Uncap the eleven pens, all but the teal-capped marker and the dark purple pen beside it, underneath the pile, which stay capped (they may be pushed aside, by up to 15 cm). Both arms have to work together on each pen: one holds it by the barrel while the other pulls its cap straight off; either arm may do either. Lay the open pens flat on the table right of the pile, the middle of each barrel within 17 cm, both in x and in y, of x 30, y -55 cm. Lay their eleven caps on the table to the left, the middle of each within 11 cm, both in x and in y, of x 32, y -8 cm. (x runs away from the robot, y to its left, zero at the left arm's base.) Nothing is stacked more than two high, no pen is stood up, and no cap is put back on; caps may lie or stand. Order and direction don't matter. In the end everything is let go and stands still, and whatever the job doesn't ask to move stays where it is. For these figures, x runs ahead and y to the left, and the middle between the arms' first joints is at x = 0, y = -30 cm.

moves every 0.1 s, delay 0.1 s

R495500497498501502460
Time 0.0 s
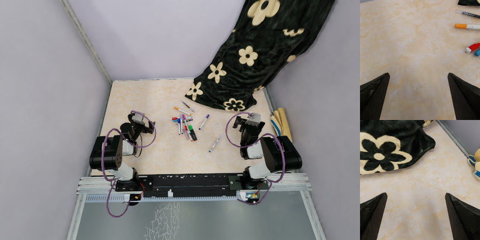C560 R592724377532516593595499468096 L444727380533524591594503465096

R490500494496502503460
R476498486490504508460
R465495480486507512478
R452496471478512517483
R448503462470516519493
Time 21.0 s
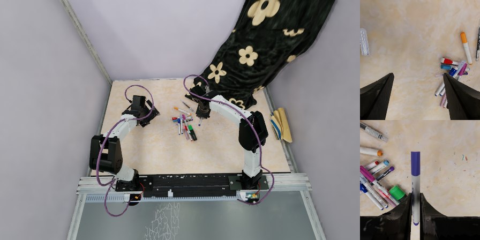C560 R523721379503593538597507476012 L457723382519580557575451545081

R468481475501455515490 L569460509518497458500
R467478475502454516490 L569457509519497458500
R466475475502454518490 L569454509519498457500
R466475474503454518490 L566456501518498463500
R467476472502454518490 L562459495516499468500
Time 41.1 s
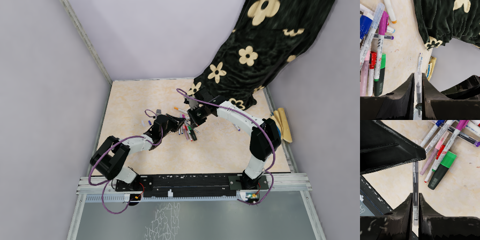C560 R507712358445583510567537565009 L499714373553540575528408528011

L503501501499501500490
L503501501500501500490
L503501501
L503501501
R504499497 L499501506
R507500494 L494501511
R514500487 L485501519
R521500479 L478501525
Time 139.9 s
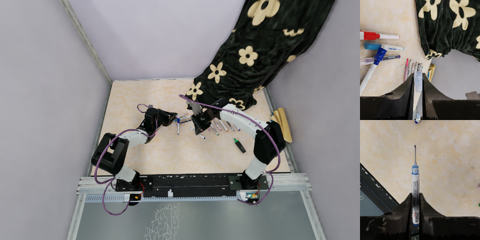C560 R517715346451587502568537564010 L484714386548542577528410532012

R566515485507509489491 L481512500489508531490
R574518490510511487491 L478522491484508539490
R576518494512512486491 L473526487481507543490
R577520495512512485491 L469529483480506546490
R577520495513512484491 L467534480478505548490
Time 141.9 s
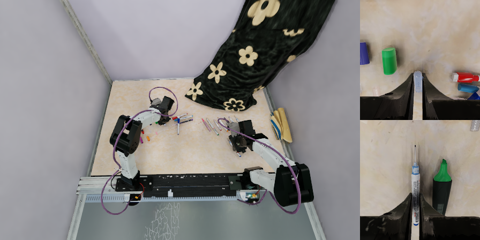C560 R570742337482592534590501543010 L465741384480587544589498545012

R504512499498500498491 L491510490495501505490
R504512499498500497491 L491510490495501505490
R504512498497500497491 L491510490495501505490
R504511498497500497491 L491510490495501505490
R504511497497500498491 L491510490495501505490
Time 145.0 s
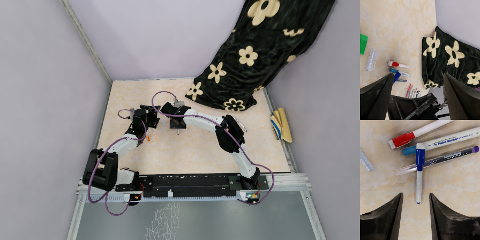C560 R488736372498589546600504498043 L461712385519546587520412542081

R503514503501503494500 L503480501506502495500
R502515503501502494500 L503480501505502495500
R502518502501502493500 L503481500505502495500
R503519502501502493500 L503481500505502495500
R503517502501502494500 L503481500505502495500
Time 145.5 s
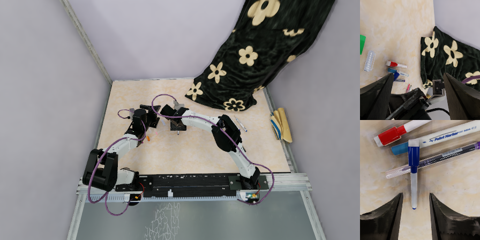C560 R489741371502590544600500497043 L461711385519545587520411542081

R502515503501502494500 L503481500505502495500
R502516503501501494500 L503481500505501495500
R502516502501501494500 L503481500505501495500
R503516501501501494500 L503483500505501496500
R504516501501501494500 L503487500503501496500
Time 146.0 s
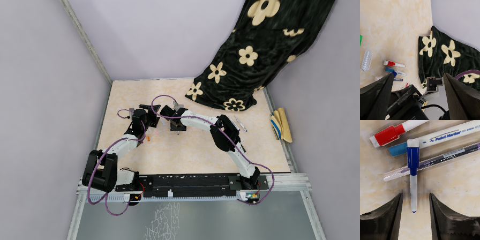C560 R488742371502590544600499497043 L461710385520544588519410540081

R504516501501501494500 L503489500503502497500
R504516501501501494500 L503489500503502497500
R504516501501501494500 L503489500503502497500
R504516501501501494500 L502489500503501497500
R504515501501501494500 L502489500503501497500
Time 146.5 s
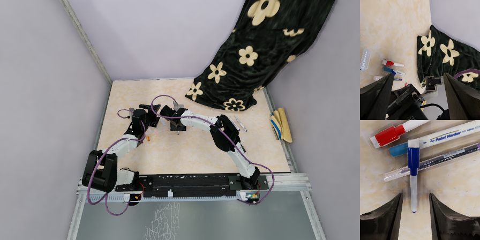C560 R488742371503589545600499497043 L462709385521543588518410540081

R505516500500501495500 L502490500502501497500
R506516499499501496500 L501490500502501497500
R506516498499501496500 L502490500503501497500
R506516498499501496500 L502489500503501497500
R506516498499501496500 L502490500503501497500
R506516498498501496500 L502489500502501498500
R506516498498501496500 L502489500502501498500
R506516499498501496500 L502490500502501498500
R506516498498501496500 L502490500502501497500
R506516498498501496500 L502489500502501497500
R506516498498501496500 L502489500502501497500
R506516499498501496500 L502490500502501498500
R506516498498501496500 L502489500502501498500
R506516498498501496500 L502489500502501498500
R506516498498501496500 L502489500502501497500
R506516498498501496500 L502489500502501497500
R506516498498501496500 L502490500502501497500
R503509499499501498460 L502490500502501498500
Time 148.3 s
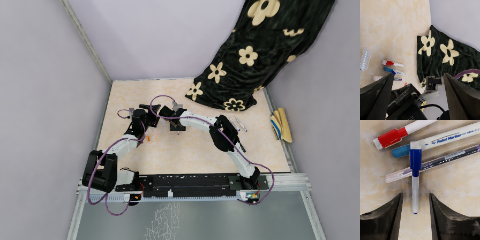C560 R488741372504589546600497497043 L461709385521543588518410540081

R501502499500500500460 L502489500502501498500
R503502498499500499471 L502489500502501498500
R504503497499500498493 L502489500502501497500
R504481497499500498493 L502489500502501497500
R504459497499500498493 L502489500502501497500
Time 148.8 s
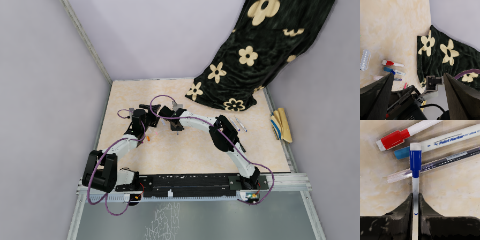C560 R487742372503588547600498497008 L461709385521543588518410540081

R507439495497494501493 L507490500502503498500
R508426494497488505493 L512491501502506497500
R518439487493478509493 L526493501502512498500
R523446482491470513493 L539495503502518498500
R528456482489465517493 L555498503502524498500
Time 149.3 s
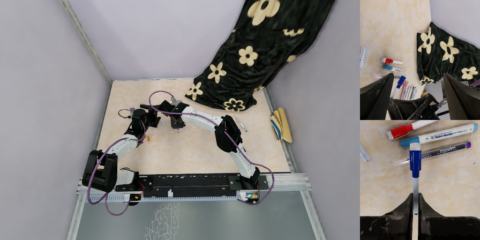C560 R489728369498591541600499508008 L464710384525544586518410540081

R524465484489461519493 L570494502504529498500
R517471484490459521493 L569487496507526497500
R513474481490456522493 L563484489508521497500
R510474480491459522493 L550483485508514498500
R508472481493462521493 L541485484507508498500
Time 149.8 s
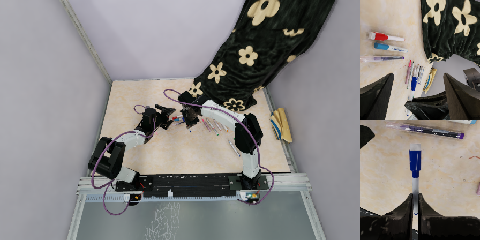C560 R503720363469594516586521546008 L487715380550545574528411535081

R505474482495470518493 L533489485506504499500
R504476481496476515493 L527492484504501499500
R502479484498483511493 L520495487503499499480
R501480488499489509493 L514497489502497499480
R500481491500493508493 L507496495502497498486
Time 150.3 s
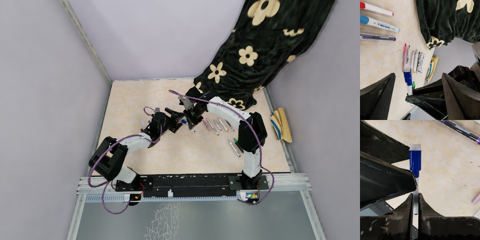C560 R505718359457590500570533563008 L498714373554543572531410530062

R500481493501495507493 L503494499502497498500
R500481494501496507493 L500492502502498498500
R501481495501497507493 L501492501502498498500
R501482495501497506493 L501492501
R501481495501497506493 L501492501
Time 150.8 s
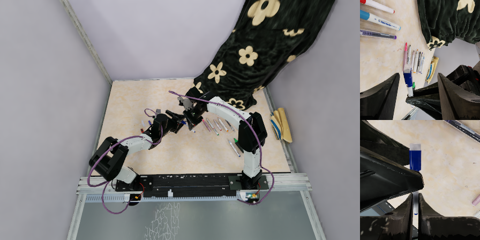C560 R505718358456590499569534564008 L498714373552543574530410531062

R501482495501497506493 L502492500
R501482495501498506493 L502492500
R500481496501498507493 L502492500
R500481496501498507493 L502492500
R500481496501498507493 L502492500
R500482496501498506493 L502493499
R500481496501498506493 L502494499
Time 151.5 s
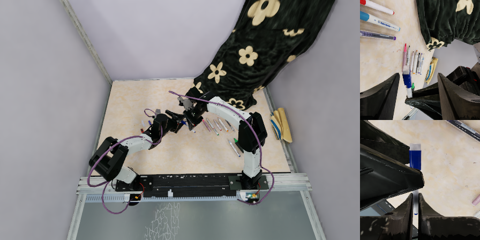C560 R505718358456590499568535564008 L498713373552542574529409531062

R500483496501498506493 L502496499
R500487496501498505493
R501489497501498504493
R501489497501498504493
R500489498501498504493
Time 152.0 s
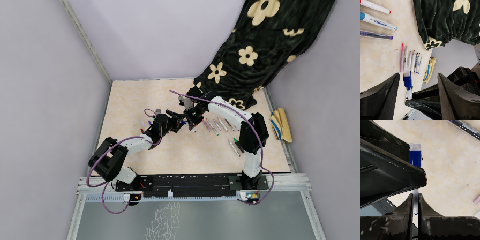C560 R505716358454589499568536564008 L499713373552541575529409530062

R500489498501498504493
R500489498501499504493
R500489498501499504493
R500489498501499504493
R500489498501499504493
R500489498501499504493
R500489498501499504493
R499492499501499503493
R499498499
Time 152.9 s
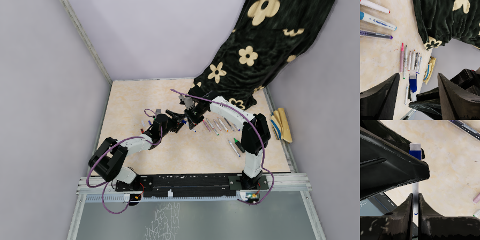C560 R505713357452588500567537565008 L499712373553541575528409530062

hold
R499503500
R499502500
R499502501
R499502501
R500506501499500499493 L500504501500500500475
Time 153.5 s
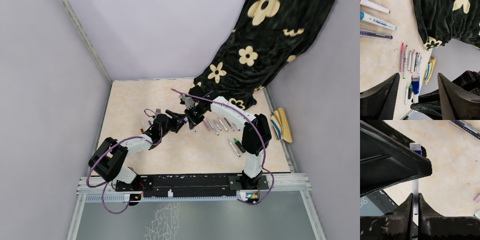C560 R505713357451587499566537565008 L499712373553541575528409530062

R500510501499500497493 L501509502500500500475
R500510501499500497493 L501509501500500500482
R500510501499500497493 L501509502
R501510501499500497493 L501509501499500501462
R501510501499500497493 L501509501498500501462
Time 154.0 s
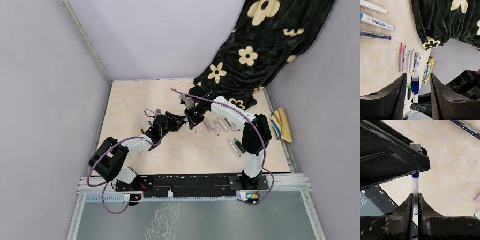C560 R505713357451587499566537565008 L499712373553539575527408528030

R501510501499500497493 L500509501498500502477
R500510500499500497493 L502505502499501501488
R500510501499500497493 L502506502499501501488
R500509501499500497493 L502505502499501501488
R501509501499501497493 L502505502
R501509501499501497493 L502505502
R504509498499501497493 L497505506
R507510495499501497493 L492506511
R514509488 L484505519
R520506481 L477502526
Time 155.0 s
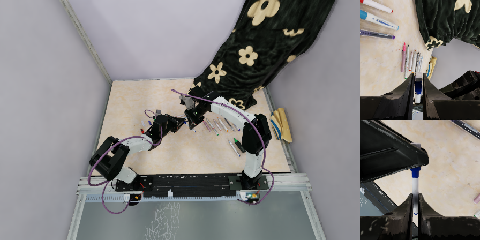C560 R505714357451587500566537565008 L499715372554541574529409530013

R527501475499500497493 L471497533
R534499470498500495493 L464495541502495500490
R537499472499501495493 L465495537500498505490
R535500479502502496493 L476495524499504510490
R546506482506506493493 L481501506494508521490
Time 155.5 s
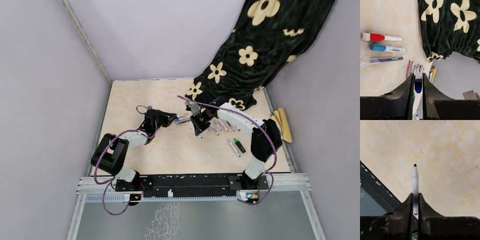C560 R515716347453588498567538564008 L485716383548543576528410533013

R556511485509510490493 L480510492489508531490
R565515489512513488493 L476516481485507538490
R568516494514515487493 L472516476484506542490
R569518497515515486493 L469519473483505545490
R570519497515515484493 L467523470481505546490
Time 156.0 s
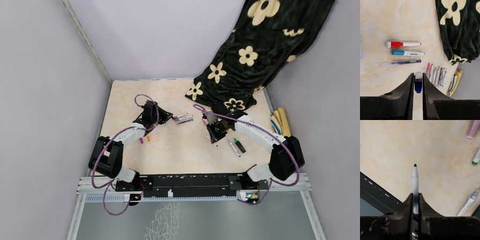C560 R538721339464593510579525556008 L479717382536564568557427539013

R565524498514514485493 L463524469481504547490
R560528499514512485493 L459524470480503548490
R543532503511509488493 L458529470480503548490
R528534506508505491493 L457530470480503548490
R513527511507502495493 L462538475484502539490
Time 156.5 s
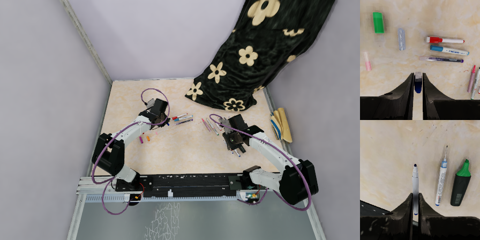C560 R560732334481595526589506545008 L472724374502585552585470544013

R506521513506501497493 L468543481488501530490
R502515514505501498493 L476537489493500519490
R501514513504501498493 L481532491495500513490
R502515510503501498493 L487526494497500509490
R502515508503501498493 L491522497498501507490
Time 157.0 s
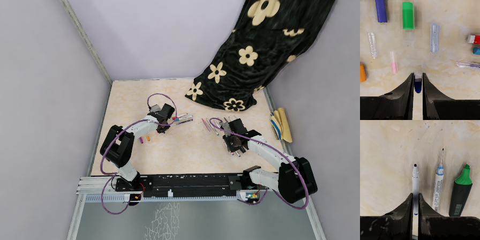C560 R561740335483594529590503544008 L465738368481588543589498545013

R503514507502501498493 L492521497498501506490
R503513507502501498493 L492521496497501506490
R503511507502501498493 L491516495497501506490
R502511507502501498493 L491511495497501506490
R503511507502501498493 L491508495497500506490
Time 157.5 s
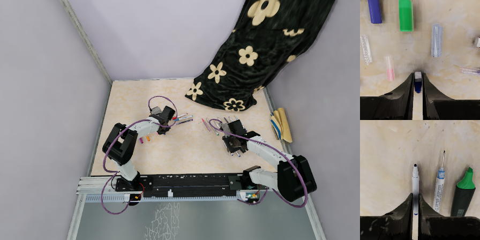C560 R561742335483594529590503544008 L465742369481588544589497545013

R503511506 L490509493496500506490
R503511506 L490509493496500506490
R503510505 L490509493496500506490
R503511505 L490509493496500506490
R503511505 L490509492496500506490
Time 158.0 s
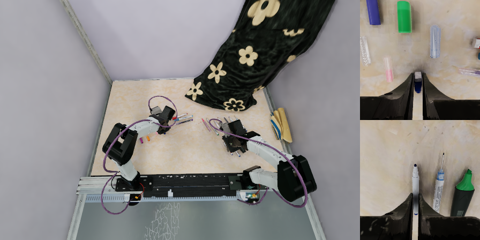C560 R561742336482594530590503544008 L465742370481588544589497545013

R504511504 L490509492496500506490
R504510504 L490508492496500506490
R504510504 L490509492495500506490
R504511503 L491509492495500505490
R504511503 L491508492495501505490
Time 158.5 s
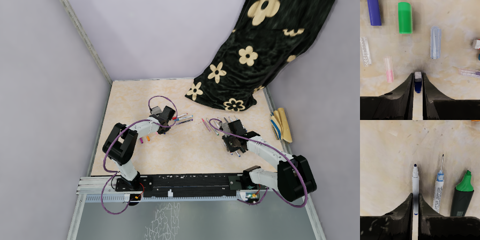C560 R561742336482593531590503544008 L465742370480587545589497545013

R503506500500501499514 L491508492495501505514
R502501497499500500514 L491508492495501505514
R502502497499500499513 L491509492495500505513
R503502497 L490509491495500505500
R504481498 L490509491495500505500
R504459498 L490509491495500505500
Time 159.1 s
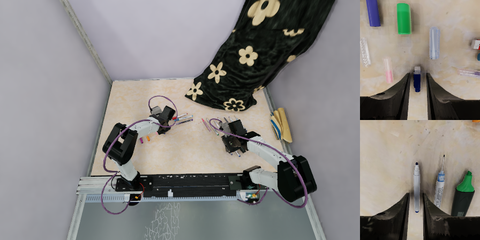C560 R561742336481593531589503545021 L465742370480587545589497545025

R493442510501494500500 L490509491495500505500
R482433523503488501500 L490509491495500505500
R466458534503477502517 L491509491495500505500
R454483538502468503517 L491509491495500505500
R444502544502461504512 L492508491495500504500
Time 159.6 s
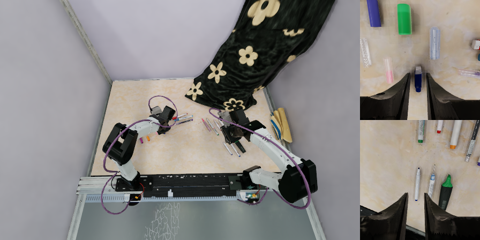C560 R556723344476591533584502554032 L465742370480587545590498544025

R439502553506458507500 L492508491495500504500
R433495564512457510500 L492508491495500504500
R429491568514456513500 L492508491495500504500
R428492566514455513500 L492508491495500504500
R429494563513454513500 L492508491495500504500
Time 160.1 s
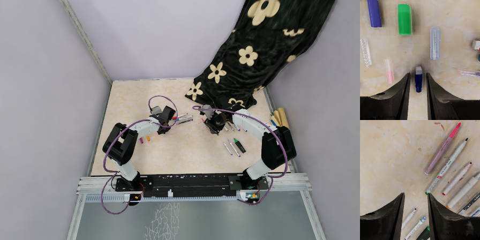C560 R536726361459589519550505587038 L465742370480587545590498544025

R430496559512454512500 L493508491495500504500
R431497555511454512500 L493508490495500504500
R433499549509454511500 L492508490495500504500
R435503543507454510500 L492508491495500504500
R444514531505459508500 L492508491495500504500
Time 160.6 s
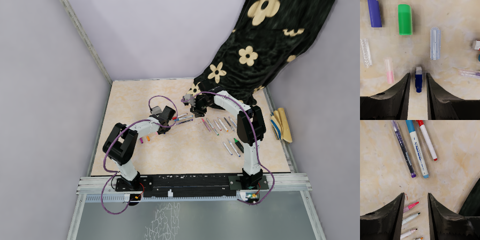C560 R510726391440580504495491600038 L465742370480587545590498544025

R453525520502463506500 L492508491495500504500
R471530500498474503500 L493508491495500504500
R483528490496482502500 L493508491495500504500
R493518481494490501500 L493508491495500504500
R493505485495494502500 L493508491495500503500
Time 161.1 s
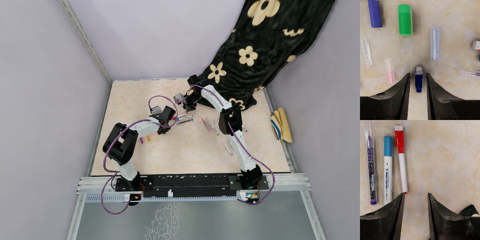C560 R500734400438578491468486594038 L465742370479587545590498544025

R492504488496496502500 L493508491495500503500
R492504489496497502500 L493508491495500503500
R492504490496497502500 L493508490495500503500
R492504490496497502500 L493508490495500503500
R492504490496497502500 L493508490495500503500
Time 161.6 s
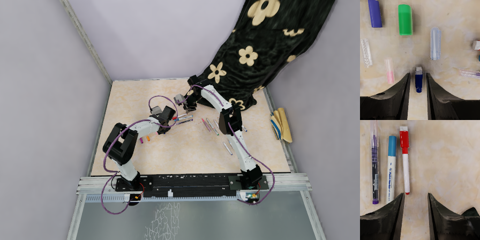C560 R500734399438578489466486593038 L465742370479587545590498544025

R492504490496498502500 L493508490495500503500
R492504491496498502500 L493508490495500503500
R492504491496498502500 L493508490495500503500
R492504491496498502500 L493508490495500503500
R492504490496498502500 L493508490495500503500
R492504491496498502500 L493508490495500503500
R493504491496498501500 L493508490495500503500
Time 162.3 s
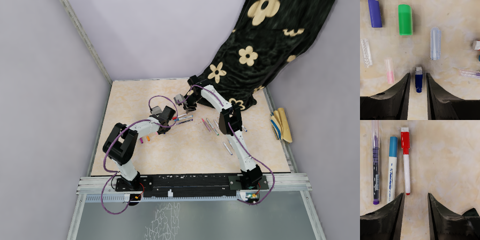C560 R500734398438577488465486593038 L465742370479587545590498544025

R494504492496498501500 L493508490495500503500
R494504493497498501500 L493508490495500503500
R494504494498499501500 L493508490495500503500
R494503495 L493508490495500503500
R494503495 L493508490495500503500
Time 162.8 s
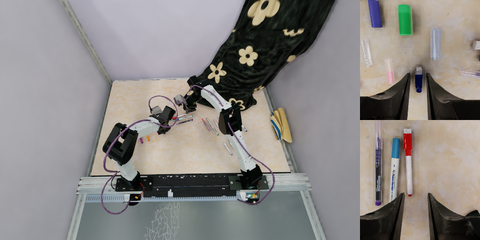C560 R500735397438577487465488593038 L465742370479587545590498544025

R494501496 L494508490495500503500
R494501496 L493508490495500503500
R494501496 L493508490495500503500
R494501496 L493508490495500503500
R494501496 L493508490495500503500
R494501496 L493508490495500503500
R492501494497497504490 L493508490495500503500
R491502491497495507490 L493508490495500503500
R491505491496495507492 L493508490495500503500
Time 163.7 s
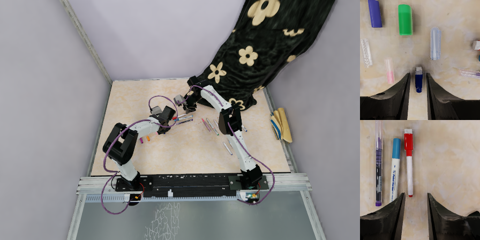C560 R499735397437576486464487592029 L465742370479587545590498544025

R493509492496496505500 L493508490495500503500
R495509495497498503500 L493508490495500503500
R497512495496498502500 L493508490495500503500
R498515495496499501500 L493508490495500503500
R498517495495499501500 L493508490495500503500
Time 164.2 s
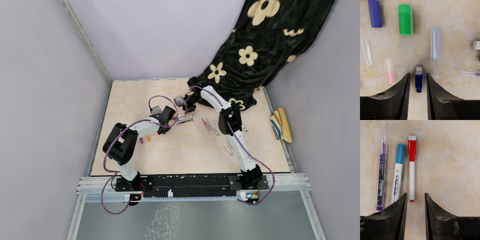C560 R498736396435574483462488592028 L465742370479587545590498544025

R498518495495499500500 L493508490495500503500
R499518495495499500500 L493508490495500503500
R499517495496499500500 L494508490495500503500
R499513496496500500500 L493508490495500503500
R499512496496500500500 L493508490495500503500
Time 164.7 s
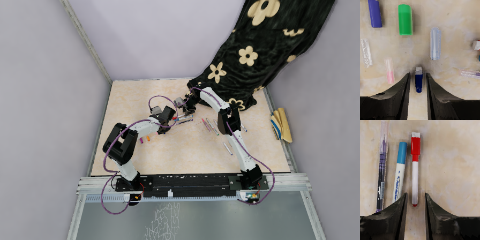C560 R499740395436575481461491592028 L465742370479587545590498544025

R499514496496500500500 L493508490495500503500
R499516495495500500500 L493508490495500503500
R499517495495500500500 L493508490495500503500
R499518495495500500500 L493508490495500503500
R500521494495500499500 L493508490495500503500
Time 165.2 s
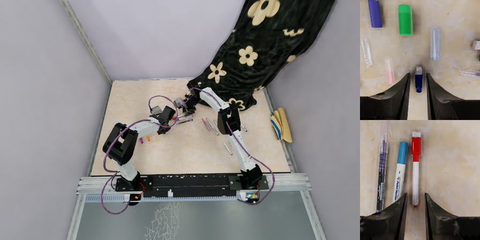C560 R499740394436574480461491592028 L465742370479587545590498544025

R500524494494500499500 L493508490495500503500
R501525494494500498500 L493508490495500503500
R500500500500500500500 L493508490495500503500
R500500500 L493508490495500503500
L493508490495500503500
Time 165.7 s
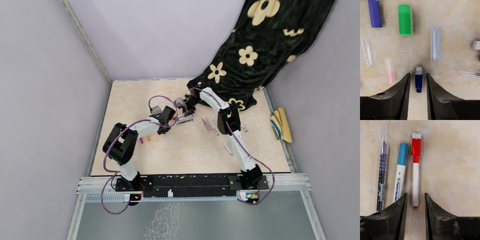C560 R498740394436574480461491592028 L465742370479587545590498544025

L493508490495500503500
R500503500500500500472 L495482495497500502500
R500504500500500500472 L497456499499499500500
R500504500500500500484 L501436502501499496500
R501504499500500499493 L508418510506499489500
R502480497500500499493 L517425517511498477540
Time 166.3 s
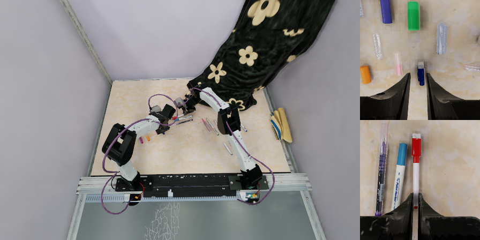C560 R498740394435574480461491592008 L464733369478588543590501544025

R503455496500500499493 L521445516512498469540
R504437489497507500493 L525465516512498464540
R505427484494514501493 L531474518513498460518
R511452464485525500493 L537475520515499457513
R512462456482534502493 L540469525517499454500
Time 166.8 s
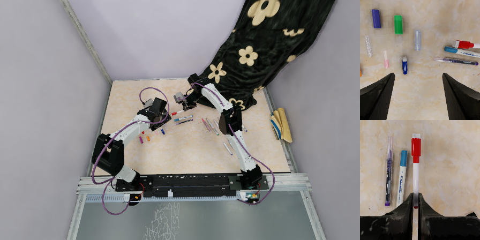C560 R500725391434573482469496595008 L468724373503586551583469547081

R510469455483540504493 L542462529520499453500
R502467467489543507493 L542456531522499452500
R498469476491545507493 L542452531523499452500
R499474477490546507493 L541449531523499451500
R501476476488547506493 L546448521522499456500
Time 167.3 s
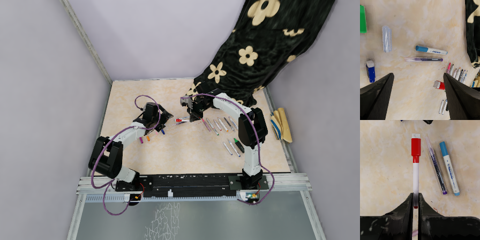C560 R506719370430572494510518598008 L476724378531572562560435545081

R503476475487548506493 L551450510521500460500
R502476478489545506493 L550458498517501470500
R502478481490542506493 L548464489513502478500
R500482490493534506493 L540466487511501484500
R500487496495527505493 L533470488510499488500
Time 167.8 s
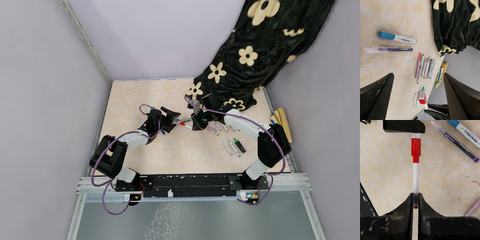C560 R509713354432571517555535576008 L492719376550550570536414536081

R499490505498518503493 L525473491508498490481
R498493508500512502493 L520473493508498491481
R497493509502508502493 L513471500508498491486
R496493508503505502493 L508471503507498491500
R496493507503504502493 L506471505507499491500
